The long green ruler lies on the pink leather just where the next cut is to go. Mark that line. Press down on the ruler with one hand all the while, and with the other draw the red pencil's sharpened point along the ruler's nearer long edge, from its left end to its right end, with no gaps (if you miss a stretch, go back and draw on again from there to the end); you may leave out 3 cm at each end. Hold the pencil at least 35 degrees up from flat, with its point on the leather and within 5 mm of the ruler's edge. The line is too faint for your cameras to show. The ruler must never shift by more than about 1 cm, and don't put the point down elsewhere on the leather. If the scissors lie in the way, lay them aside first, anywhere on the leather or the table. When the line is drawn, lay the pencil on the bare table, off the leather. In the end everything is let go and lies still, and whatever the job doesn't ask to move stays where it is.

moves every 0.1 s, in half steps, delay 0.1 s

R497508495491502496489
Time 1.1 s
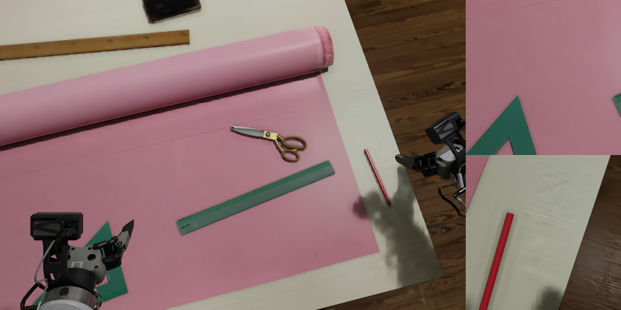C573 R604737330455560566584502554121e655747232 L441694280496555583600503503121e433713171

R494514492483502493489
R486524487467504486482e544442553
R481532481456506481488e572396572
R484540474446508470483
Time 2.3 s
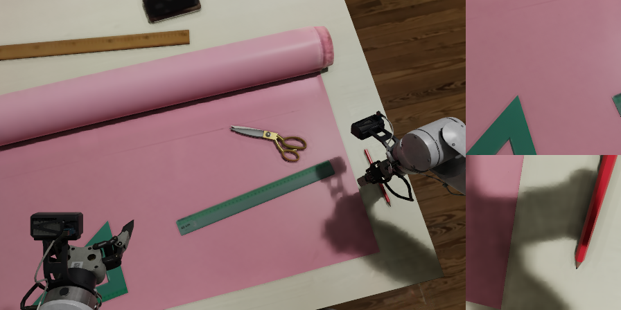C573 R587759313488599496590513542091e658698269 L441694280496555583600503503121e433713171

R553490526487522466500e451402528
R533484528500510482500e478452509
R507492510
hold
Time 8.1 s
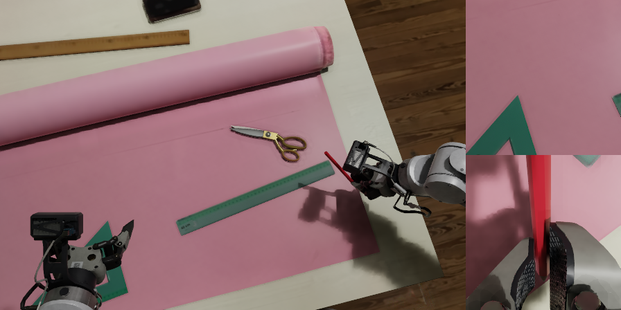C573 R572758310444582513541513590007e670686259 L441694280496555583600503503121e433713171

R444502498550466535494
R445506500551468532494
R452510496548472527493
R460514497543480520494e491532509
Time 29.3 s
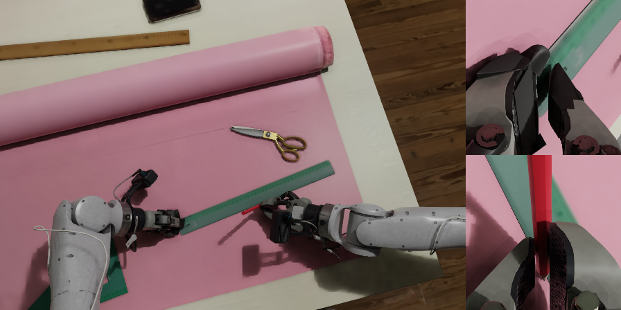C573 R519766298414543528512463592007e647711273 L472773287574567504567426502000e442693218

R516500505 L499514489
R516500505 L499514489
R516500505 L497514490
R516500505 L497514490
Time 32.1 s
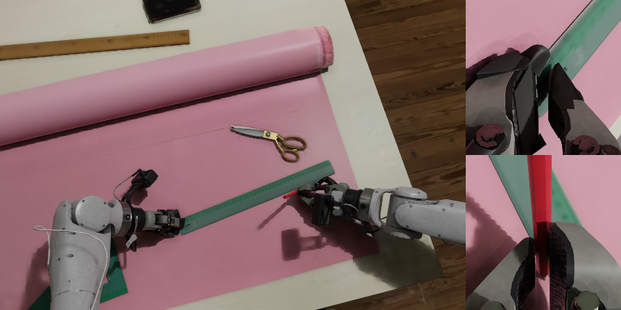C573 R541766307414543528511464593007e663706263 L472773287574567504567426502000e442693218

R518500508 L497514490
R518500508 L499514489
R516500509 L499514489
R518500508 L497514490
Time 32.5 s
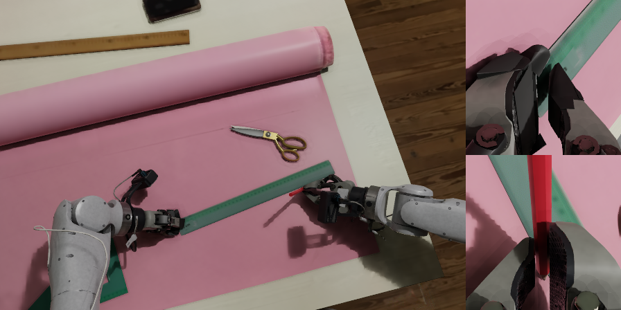C573 R545766308414543528511464593007e665705261 L472773287574567504567426502000e442693218

R517500507 L497514490
R517500507 L497514490
R515500508 L499514489
R516500509 L499514489
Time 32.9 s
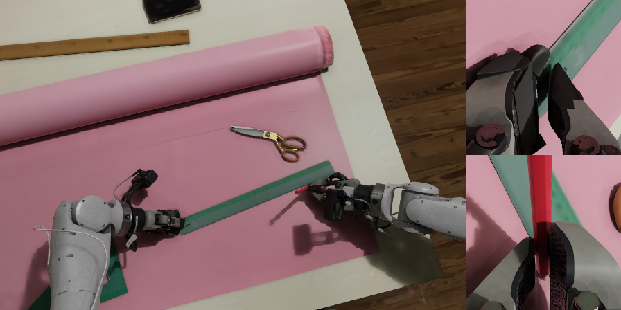C573 R548765310414543528511464593007e667704260 L472773287574567504567426502000e442693218

R518500508 L497514490
R518500508 L497514490
R517500507 L499514489
R515500508 L499514489
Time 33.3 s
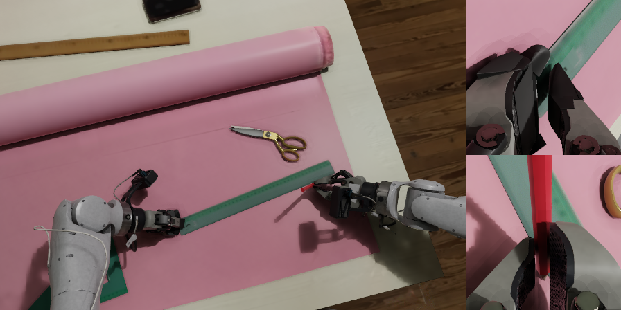C573 R551765311414543528512464593007e668704259 L472773287574567504567426502000e442693218

R515500508 L497514490
R518500508 L497514490
R518500508 L499514489
R517500507 L499514489
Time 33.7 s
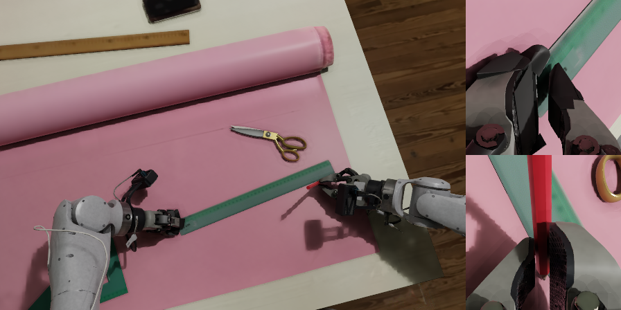C573 R555765312414543528511464593007e670703257 L472773287574567504567426502000e442693218

R515500508 L497514490
R514500506 L497514490
R510500506 L499514489
R509500504 L499514489
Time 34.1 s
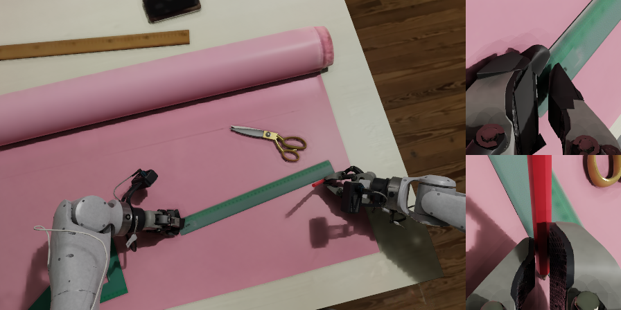C573 R557765314414543528512464593007e671702256 L472773287574567504567426502000e442693218

R510500506 L497514490
R509500504 L496514488
R506500503 L498514488
R504502503 L497514490
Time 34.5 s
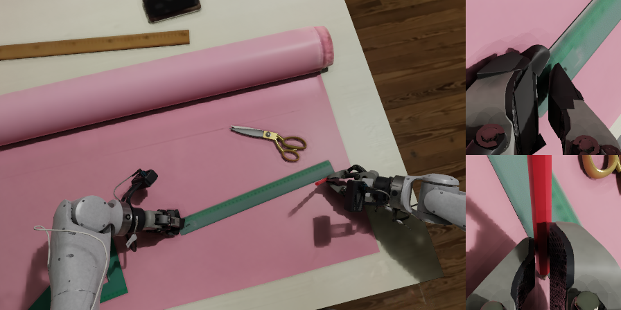C573 R559765314414543528512464592007e671702255 L472773287574567504567426502000e442693218

R501504502 L499514489
L497514490
L496514488
L498514488
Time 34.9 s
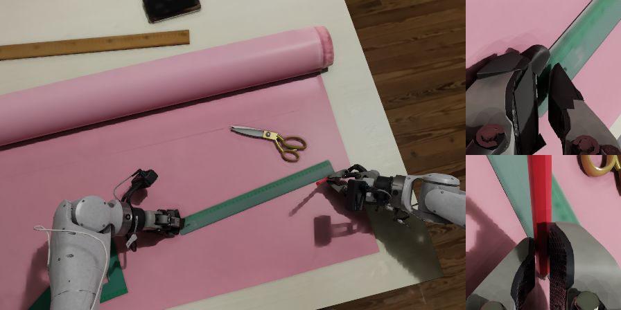C573 R559766315414543528512464592007e671702255 L472773287574567504567426502000e442693218

L499514489
L499514489
L496514488
L496514488
L497514490
L497514490
L497514490
L498514488
L498514488
L499514489
L499514489
L496514488
R503480496 L496514488
R503456494499500498494 L497514490
R518452500481506490494 L498498492
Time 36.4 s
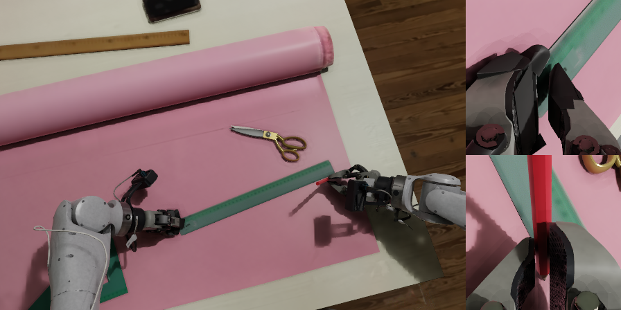C573 R560765314415545528511464593007e672701255 L472773287574567504567426502000e442692218

R526458507468512483494 L498484496
R540472515460520476494 L493462499
R544482515453524471494 L485446506
R546486519453528466494 L472430503
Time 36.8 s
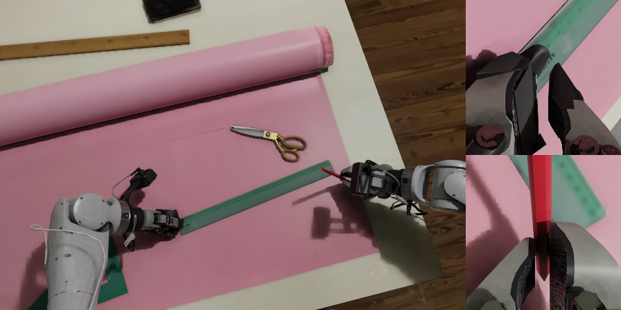C573 R569763315428566522519489598007e673698254 L471769287573568502568427503000e441690218

R544486519456528464494 L467424502
R543488520460532463494 L471436502
R541490521463536461494 L479454502
R539494518467538459494e452500550 L488478502500500500540
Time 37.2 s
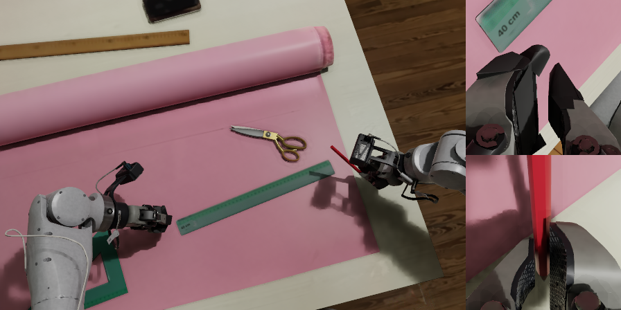C573 R582764317455589509544513589007e668695260 L466756287573568502568427503000e439685216

R539498518469538458494e446500551 L495492503502500499540
R537504514471540459494 L500498500500500500540
R540506515477540456494 L502500499500500500532
R533506514484534461494 L500500500500500500519
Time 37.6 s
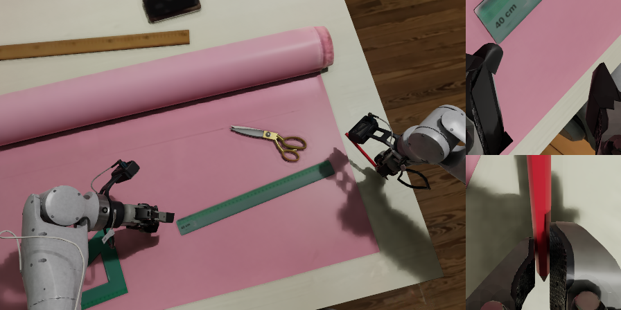C573 R594765320488599495573512567007e658694269 L464754287573568502568427503046e439684215

R524506515489528467494 L500500500500500500509e505486504
R512520510494516480494e462476522 Le505486504
R504534507499506489494
R499532503
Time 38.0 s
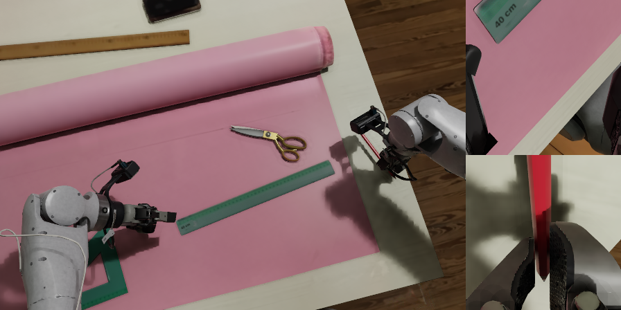C573 R600769322506599488585501553007e650691275 L464754287573568502568427502060e440683216

R494524501
R491512500e493488504
R493504499e495484503
R494498501
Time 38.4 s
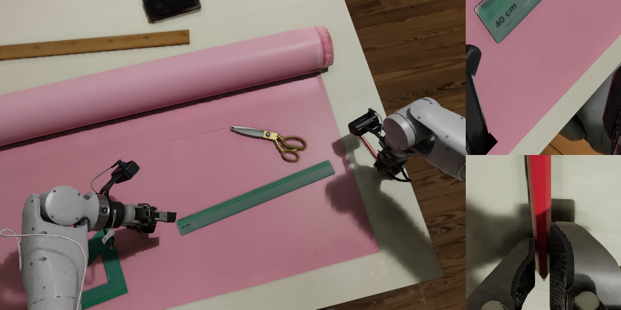C573 R600774322507599488586500552007e648691276 L464754287573568502568427503060e440683216

R493498499
R493498499
R493500499
R495500498
R496500500
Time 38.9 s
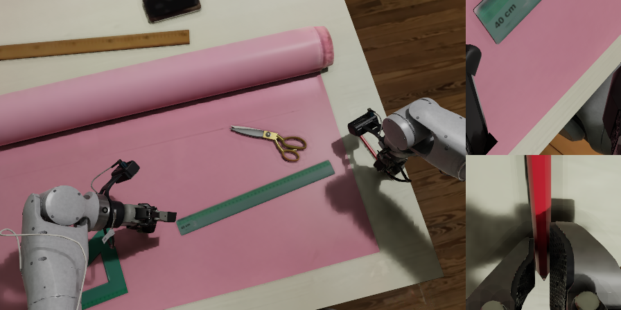C573 R600774322508599488585500552007e648690276 L464754287573568503568427503060e440683216

hold
hold
hold
hold
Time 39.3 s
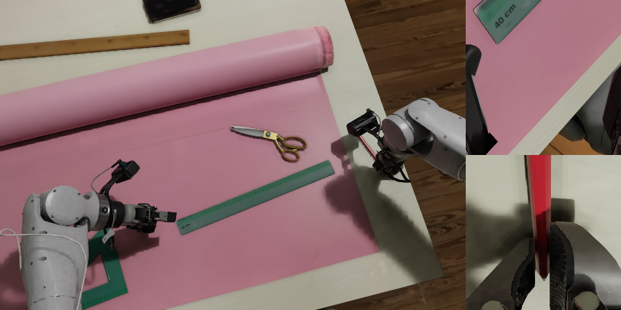C573 R599774322507599488585500553007e648690276 L464754287573568503568427503060e440683216

R500500500500500500520
R500500500500500500520
R500500500500500500516
hold
hold
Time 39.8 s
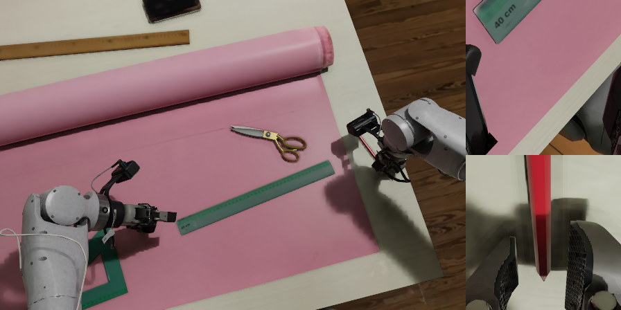C573 R599774322507599488585500553025e648690276 L464754287573568503568427503060e440683216

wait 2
R500480500
R500460500
R499428503501500502534
R497408504501500502534e507446492
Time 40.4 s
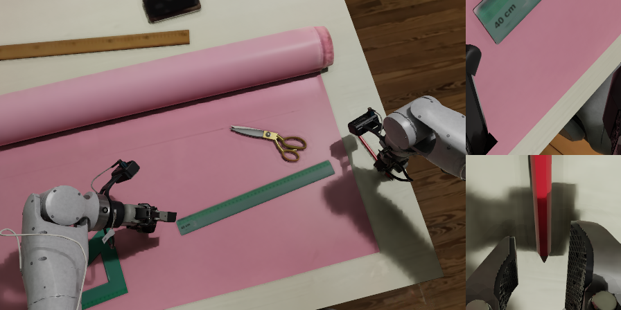C573 R599769321508599487585500553031e648688276 L464754287573568502568427503060e440683216

R497420506504502503523e501442493
R502438508504500500506
R504468503
R501486502
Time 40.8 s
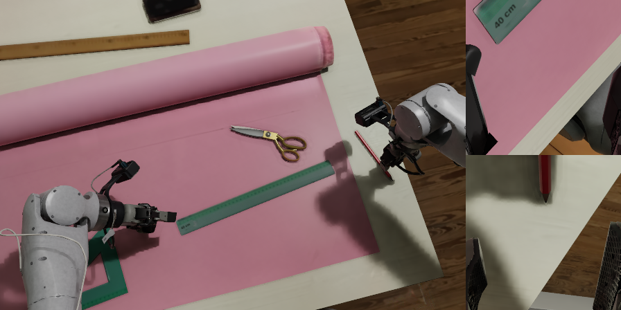C573 R599756322507599488585500552059e649680275 L464754287573568502568427503060e440683216

hold
hold
hold
hold
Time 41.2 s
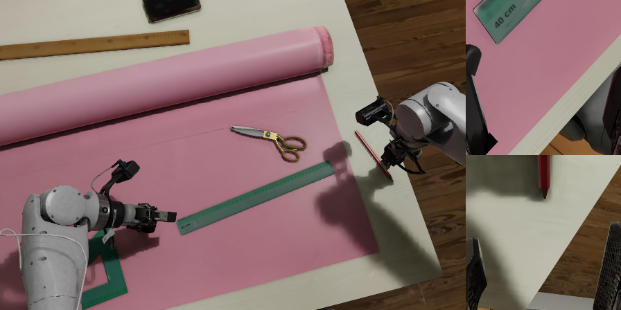C573 R599755322507599489585500552059e649679275 L464754287573568502568427503060e440683216

hold
hold
hold
hold
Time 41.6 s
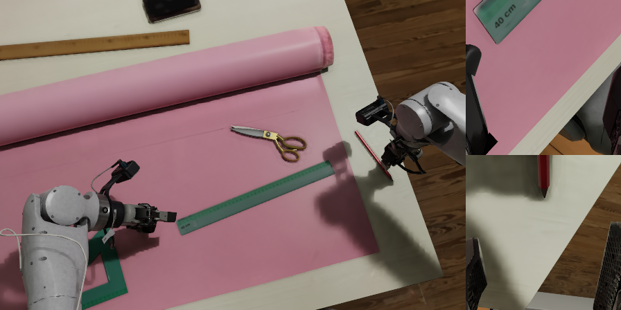C573 R599755322507599489585500552059e649679274 L464754287573568502568427503060e440683216

hold
hold
hold
hold
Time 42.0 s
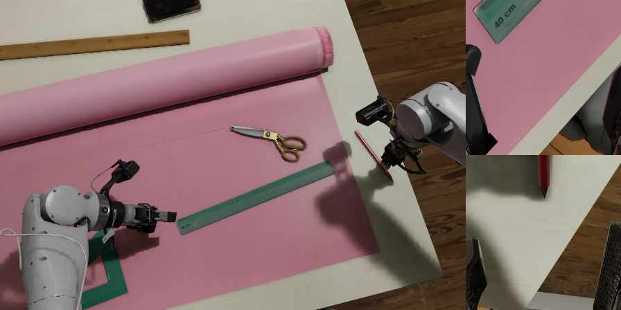C573 R599755322507599489585500553059e649679274 L464754287573568502568427503060e440683216

done
